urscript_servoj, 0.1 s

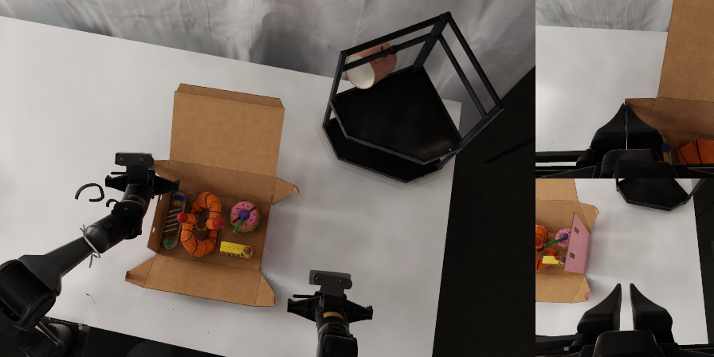R joints 7 51 -37 4 48 -5, 222 -270 163, 50 6 -87, 12 -99 1, 15. L joints -29 103 -55 73 27 -99, 421 187 83, 68 15 -72, 15 -99 -5, 2. Camera 122 -165 1272, 27 6 -96, 21 -98 0
servoj([0.1191, 0.8976, -0.6408, 0.0621, 0.8459, -0.0805]) # right
rq_move(216) # right
servoj([-0.5067, 1.7996, -0.9659, 1.2803, 0.4675, -1.7204]) # left
rq_move(249) # left

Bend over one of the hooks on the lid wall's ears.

servoj([0.1214, 0.9121, -0.6526, 0.0636, 0.8489, -0.0809]) # right
rq_move(211) # right
servoj([-0.5109, 1.7992, -0.9716, 1.2925, 0.4781, -1.7335]) # left
rq_move(255) # left
